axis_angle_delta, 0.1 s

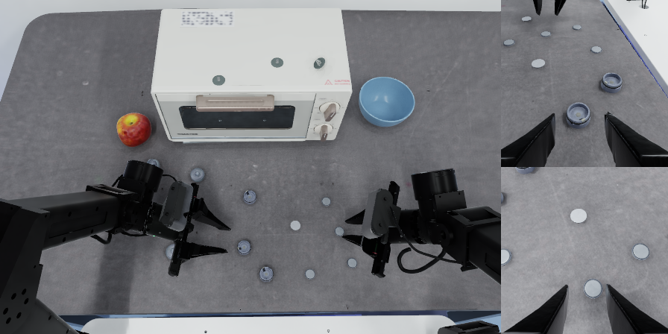R 228 -167 46, 22 62 -75, 94 -34 -1, 31. L 213 75 51, -16 -89 -42, -98 18 0, 40. Camera 5 23 779, 44 0 -90, -2 -100 -1

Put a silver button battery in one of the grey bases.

right position: 0.3 -0.3 -2.2; rotation: -0.82 0.29 -0.49 0.2; gripper: 3.1
left position: -0.1 -0.8 -2.0; rotation: 0.63 0.63 0.46 0.3; gripper: 4.0
